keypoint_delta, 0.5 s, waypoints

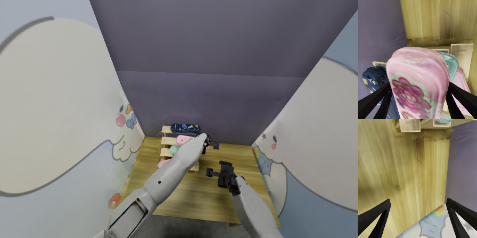R 248 733 301, 4 83 56, 19 -55 81, 88. L 132 668 457, 10 87 48, -21 49 -85, 78. Base. Camera 932, -1 69 72, 100 1 0

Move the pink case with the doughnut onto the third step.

R534480496510502500499493507 L515527511507480533490521464 B500500500
